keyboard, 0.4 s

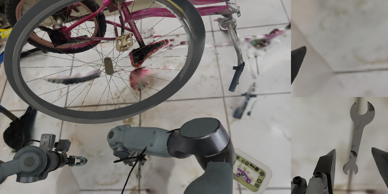R -205 1039 149, 1 98 -17, 100 0 8, 45. L -450 909 155, 1 99 17, 100 0 -6, 101. Camera 1068, -14 89 43, 99 16 0

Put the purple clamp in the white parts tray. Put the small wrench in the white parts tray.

R> d1 f11 s2 e7
